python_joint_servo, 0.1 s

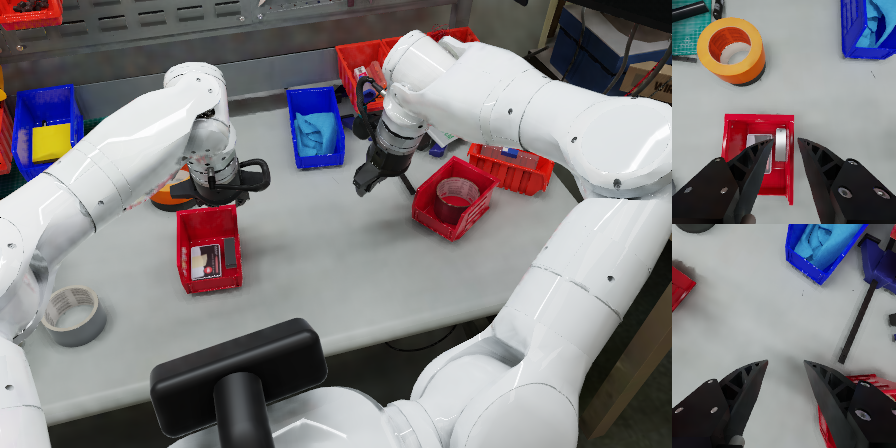R joints 52 -39 -62 -86 101 59 18, 514 -330 102, 28 8 -96, 38 -92 3, 41. L joints -12 -85 4 -64 -166 42 73, 551 -77 107, 33 -7 -94, -20 -98 0, 28. Camera -161 17 828, 62 -26 -74, -38 -93 0
right.servo_j([0.902, -0.678, -1.078, -1.503, 1.762, 1.031, 0.318])
right.gripper.move(0.041)
left.servo_j([-0.215, -1.478, 0.063, -1.116, -2.900, 0.724, 1.269])
left.gripper.move(0.028)

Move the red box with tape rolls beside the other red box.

right.servo_j([1.030, -0.623, -1.244, -1.478, 1.419, 1.025, 0.690])
left.servo_j([-0.215, -1.479, 0.062, -1.115, -2.900, 0.725, 1.269])
